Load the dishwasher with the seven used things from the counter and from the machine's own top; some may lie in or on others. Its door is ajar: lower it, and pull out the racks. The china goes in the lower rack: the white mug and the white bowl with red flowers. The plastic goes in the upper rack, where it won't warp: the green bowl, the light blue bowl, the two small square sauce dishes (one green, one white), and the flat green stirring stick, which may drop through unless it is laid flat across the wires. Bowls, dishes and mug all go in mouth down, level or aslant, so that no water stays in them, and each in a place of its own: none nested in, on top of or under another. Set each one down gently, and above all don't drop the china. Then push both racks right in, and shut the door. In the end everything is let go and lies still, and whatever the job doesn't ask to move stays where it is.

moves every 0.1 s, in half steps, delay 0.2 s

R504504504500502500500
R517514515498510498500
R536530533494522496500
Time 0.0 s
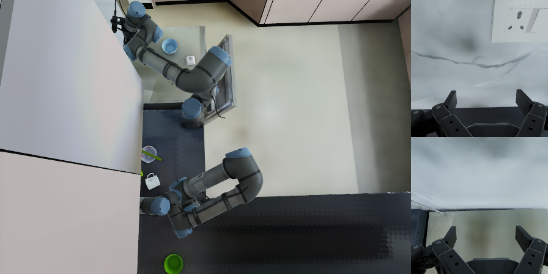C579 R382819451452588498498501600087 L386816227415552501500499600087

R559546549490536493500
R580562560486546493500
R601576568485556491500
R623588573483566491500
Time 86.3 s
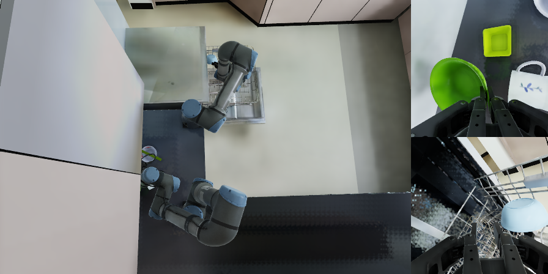C579 R515949491419535548558564551028 L402867250459590485581544539005

hold
L495496514498504500494
L478486551496520502494
L460474609494544504494
L447468671490566505494
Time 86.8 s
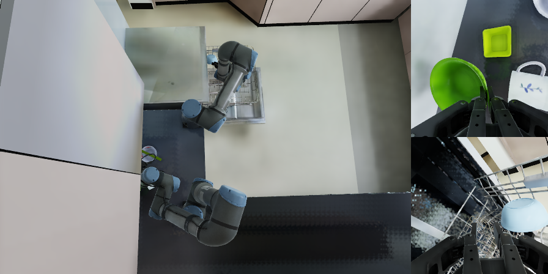C579 R515949491419535548558564551028 L401866251458590486582544537005

L455470727488582505494
L476480771485590509494
L510494800485596511494
L549510809487594513494
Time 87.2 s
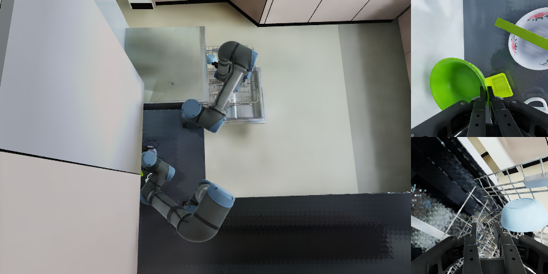C579 R515949491419535548558564551028 L394862277453588496588547505005

L582524793487588513494
L603532756489576513494
L600532698491560511494
L569522621495538508494
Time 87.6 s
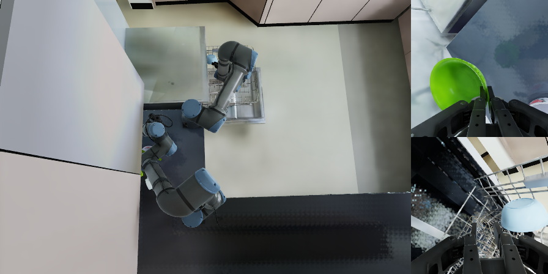C579 R515949491419535548558564551028 L403863338451585520568552448005

L532512553498518504494
L509504515
hold
hold
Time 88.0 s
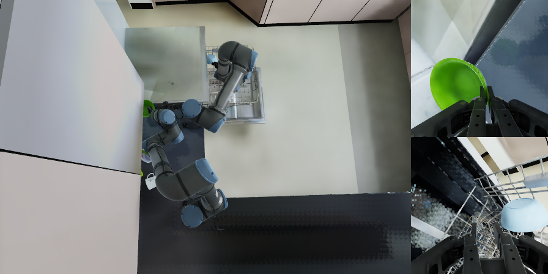C579 R515949491419535548558564551028 L414867358452583529551553432005

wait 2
R501488508
R501454534492500501500
R501404568480502504500
R495350598469502508500
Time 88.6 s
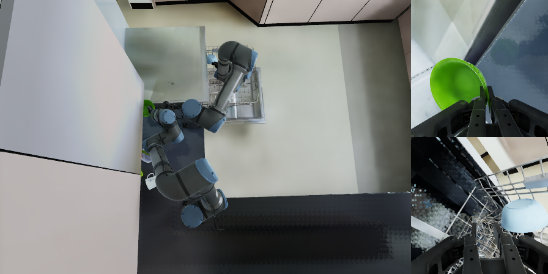C579 R516947492419535547558564550028 L414867359452583529551553432005

R484306609463504509500
R468272606461506509500
R451252591457508509500
R441246566459508509500
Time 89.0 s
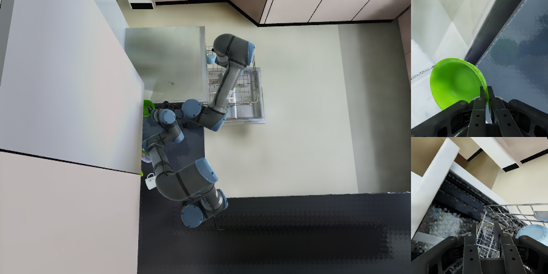C579 R514920509418540542555575536028 L414867359452583529551553432005

R435258541461508507500
R437288517467508506500
R446334502474506504500
R464396495484504503500
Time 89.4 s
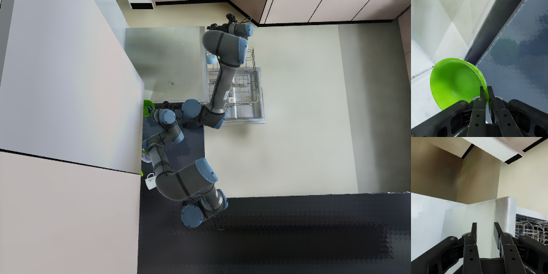C579 R504875520418546535552585512028 L414867359452583529551553432005

R484454499492502499500
R496490502
hold
hold
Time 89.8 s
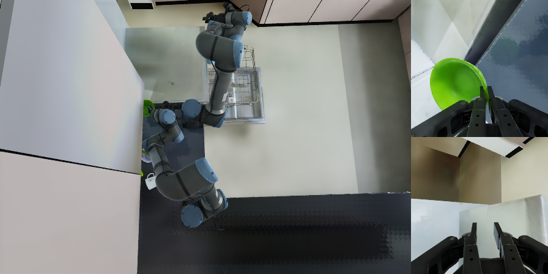C579 R498857519418548532551586502028 L414867359452583529551553432005

hold
R486500499498498502500
R452498492492494503500
R401496481483488507500
R348494465471482508500
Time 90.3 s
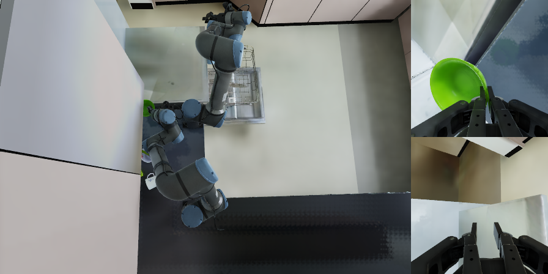C579 R496857519418548531551586502028 L414867359452583529551553432005

R306492443461478507500
R274490417453474507500
R256490385448470502500
R246490351440466498500
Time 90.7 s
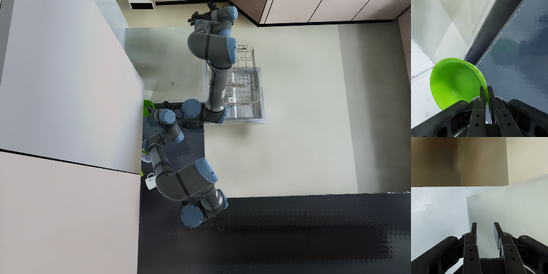C579 R468856512413548513548588491028 L414867359452583529551553432005

R251488315436462491500
R345492372458476493500
R359492353459474487500
R355492315451470480500
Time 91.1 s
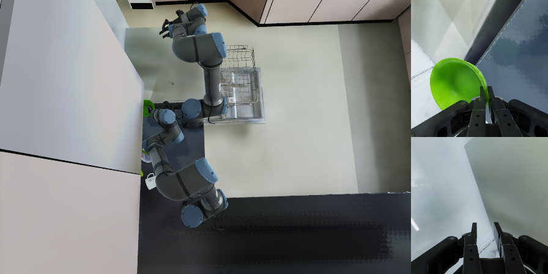C579 R424854485416548476553579471028 L414867359452583529551553432005

R372494332459472483500
R401492326462474477500
R411492297458470469500
R399490218445460454500
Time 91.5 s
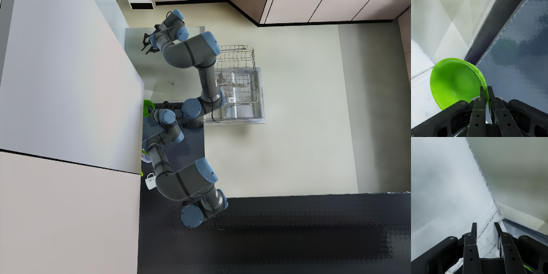C579 R401852458426547452566565462028 L414867359452583529551553432005

R440492229453462452500
R473492245460464451500
R501492269468464451500
R521494299475468454500
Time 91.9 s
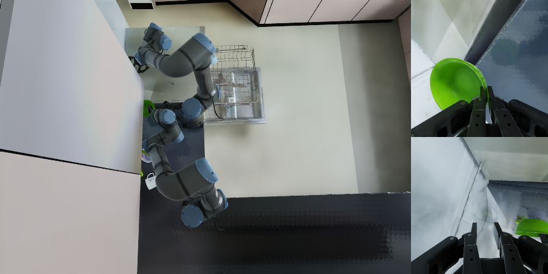C579 R387851417449545426585537463028 L414867359452583529551553432005

R533494332483472459500
R536496368487478465500
R533498406492482473500
R522500444495490484500
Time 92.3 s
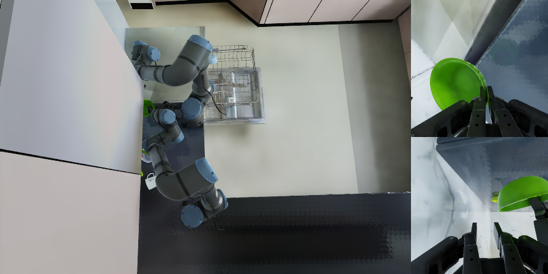C579 R390849376482541410598501481028 L414867359452583529551553432005

R512500477499496492500
R504502494
hold
hold
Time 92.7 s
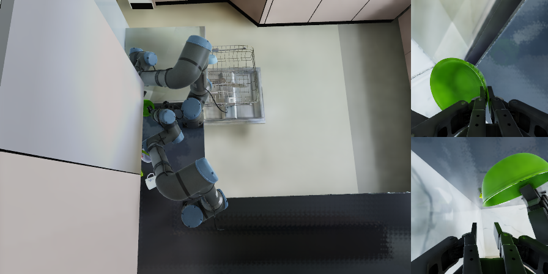C579 R393849366491539408599491487028 L414867359452583529551553432005

hold
R500508502498498500500
R498514506
R495516508496498500500
R496514506
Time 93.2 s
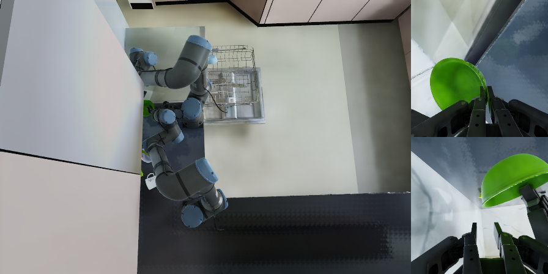C579 R393849366492539408599491487028 L414867359452583529551553432005

R498514504
R500512502
R502514500
R502512498
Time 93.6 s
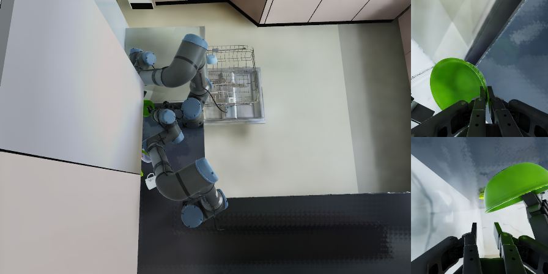C579 R393852367492537408599491488028 L414867359452583529551553432005

R502512498
R500510500
R500508500
R500508500
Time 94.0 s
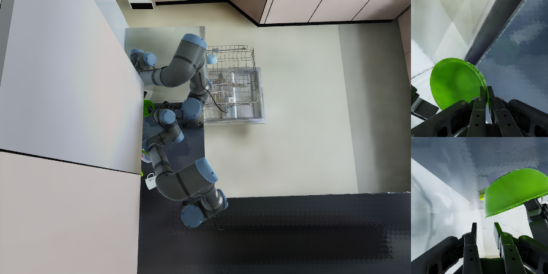C579 R393854367492537408599491488028 L414867359452583529551553432005

R502508500
R502508500
R502506500
R500506500
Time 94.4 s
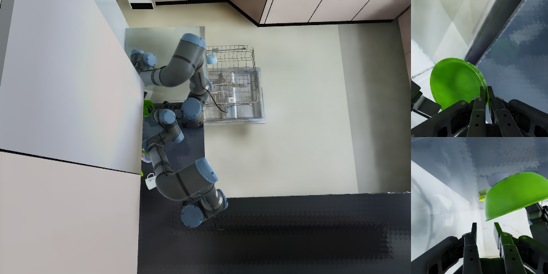C579 R393855367492537408599491488028 L414867359452583529551553432005

R500508500
R500508500
R502506498
R502504498
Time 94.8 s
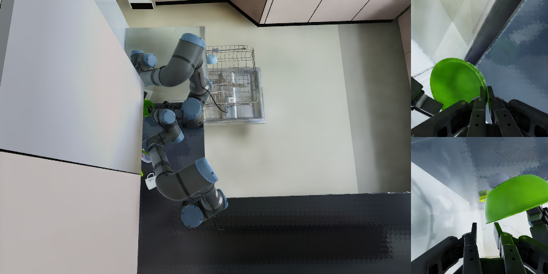C579 R393856367492537408599491488028 L414867359452583529551553432005

R502506498
R500506500
R500506500
hold
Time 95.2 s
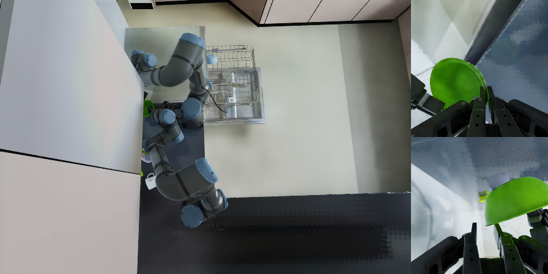C579 R393857367492537408599491488028 L414867359452583529551553432005

hold
R500502500500500500472
R500502500500500500472
R500502500500500500474
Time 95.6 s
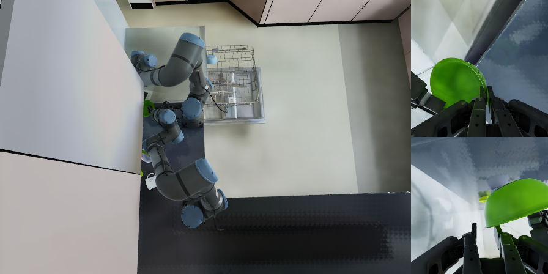C579 R393857367492537408599491488027 L414867359452583529551553432005

R500502500500500500489
R500500500500500500495
R500500500500500500495
R500500500500500500495
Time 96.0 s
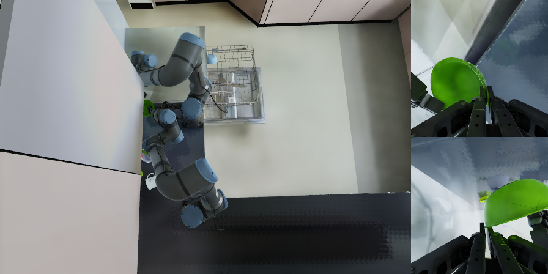C579 R393858367492537408599491488005 L414867359452583529551553432005

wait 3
L500498500500500500526
L500498500500500500526
L500498498500500500526
L500496500502500500515
L504488496
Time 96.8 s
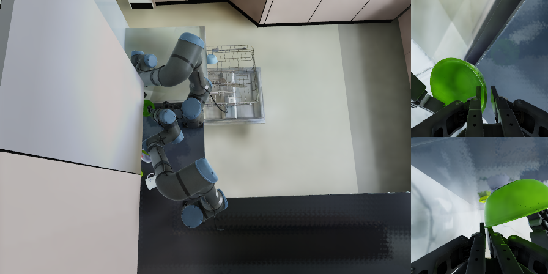C579 R393858367492537408599491488005 L414867359453583528551552432023

L511482493
L515474489
L515474489
L515472489
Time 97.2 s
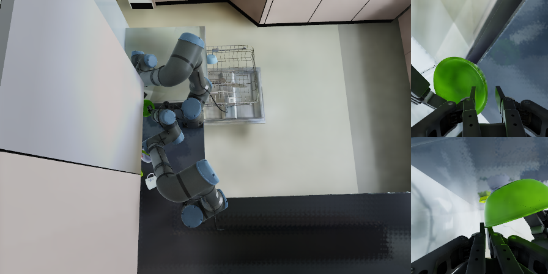C579 R393858367492537408599491488005 L415864358453583529551553432031

L511480493
L510478495
L506476494
L509466493
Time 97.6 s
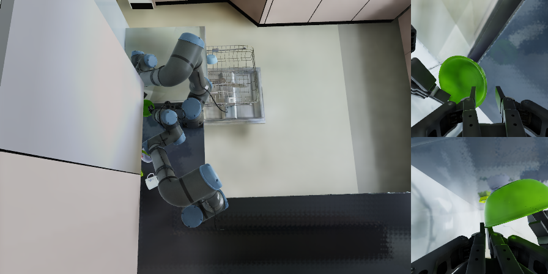C579 R393858367492537408599491488005 L417860357453583529551553432031

L506470494
L504482496
L502494500
hold
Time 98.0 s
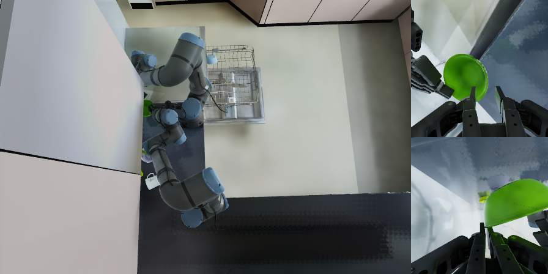C579 R393858367492537408599491488005 L419855356453583529551553432031

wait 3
R500500506500502502495
R494500524501506508495
R488502553503512516495
R486504585506516523495
R485504615508522531495
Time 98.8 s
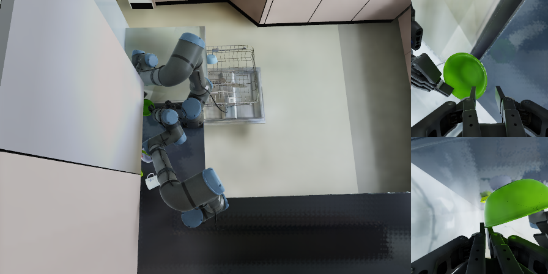C579 R393858369489538408599494486005 L419855356452583529551553432031

R491506642513526537495
R504506667519532544495
R520508688525534544495
R543508704531538546495
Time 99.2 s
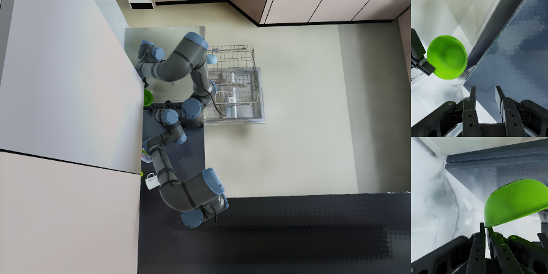C579 R391859391469539413595515472005 L419855356452583529551553432031

R566510716537538545495
R596508720543540543495
R626510718549540538495
R657510710554542534495
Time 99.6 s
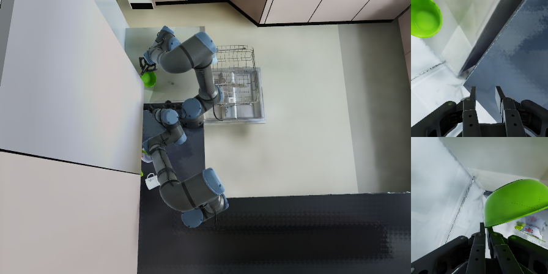C579 R400860428438541433578547458005 L419855356452583529551553432031

R682510696558542528495
R701510676558540522495
R717510651559538514495
R725510625556536508495
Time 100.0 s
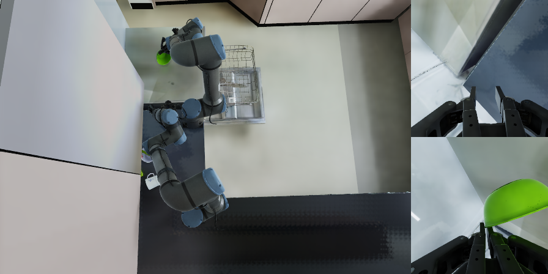C579 R429862465416543467554575462005 L419855356452583529551553432031

R725508597554536504495
R717508572548532500495
R701506549544528495495
R678506531537524493495
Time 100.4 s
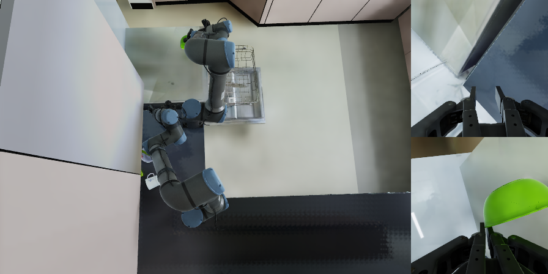C579 R469864487410544503543588480005 L419855356452583529551553432031

R645506517531520492495
R610504508521514494495
R566502503514508495495
R530500500506504498495
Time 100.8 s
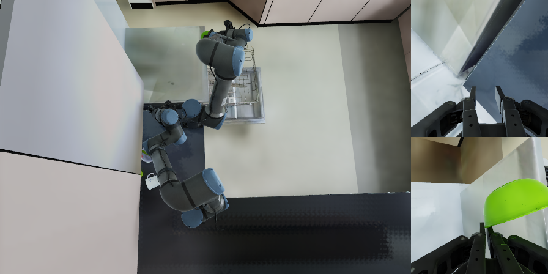C579 R500865493414544526544589494005 L419855356452583529551553432031

R506500500
hold
hold
hold
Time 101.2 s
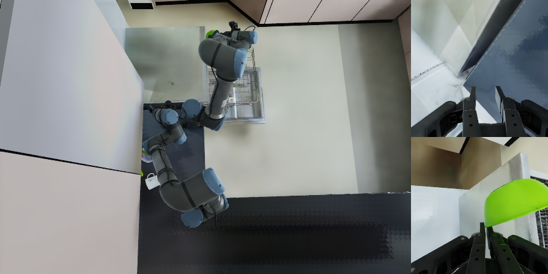C579 R506865493415544530545589497005 L419855356452583529551553432031

R506510504
R525536516506500498495
R550576532516498495495
R575616542527498492495
R589654543531496490495
R600682534535496489495
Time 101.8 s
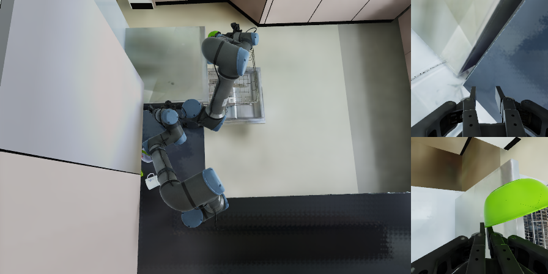C579 R511874496416544532547588503005 L419855356452583529551553432031

R601706520537496489495
R596716501537498487495
R583718484535498487495
R569704469533498486495
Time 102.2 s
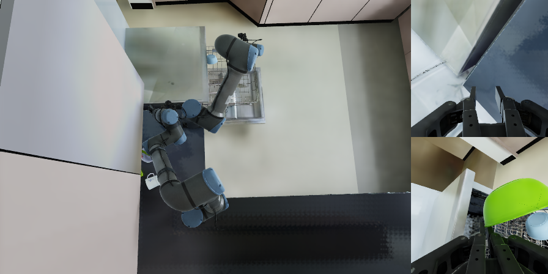C579 R529907502418541540553582523005 L419855356452583529551553432031

R551678464529498488495
R535638464523498490495
R520586475513500493495
R509538489506500496495
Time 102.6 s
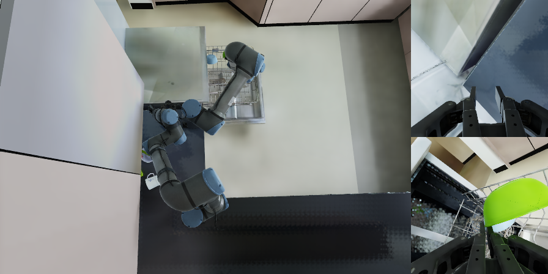C579 R541943496421539547558571539005 L419855356452583529551553432031

R502510498
hold
hold
hold
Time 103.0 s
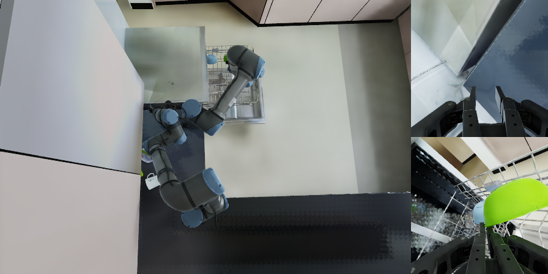C579 R542951494422539548560568542005 L419855356452583529551553432031

hold
L498500498500498498500
L495502492502492496500
L489504481507484492500
L484506469509476491500
L481510458513468487500
L478512450515462485500
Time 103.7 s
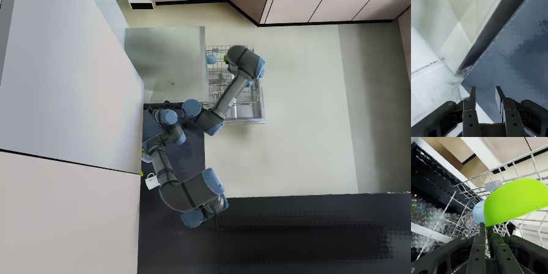C579 R542951494422539549560568542005 L418855354453584528557553437031

L476514444517456481500
L475516438518450479500
L475518432520444477500
L475520426522440478500
